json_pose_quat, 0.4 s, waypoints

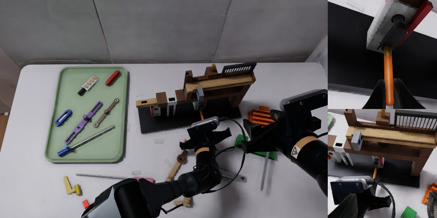R 280 -205 329, 71 24 -66, 31 -95 -1, 62. L 377 -124 52, 88 -9 -48, 14 -90 42, 7. Camera 67 12 864, 41 -1 -91, -1 -100 0
{"right": {"position": [0.280, -0.205, 0.329], "rotation": [0.070, -0.902, -0.139, -0.404], "gripper": 0.062}, "left": {"position": [0.377, -0.124, 0.052], "rotation": [0.151, 0.842, 0.171, 0.489], "gripper": 0.007}}

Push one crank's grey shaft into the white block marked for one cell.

{"right": {"rotation": [0.069, -0.901, -0.139, -0.404], "gripper": 0.063}, "left": {"position": [0.379, -0.119, 0.056], "rotation": [0.157, 0.838, 0.175, 0.493], "gripper": 0.004}}
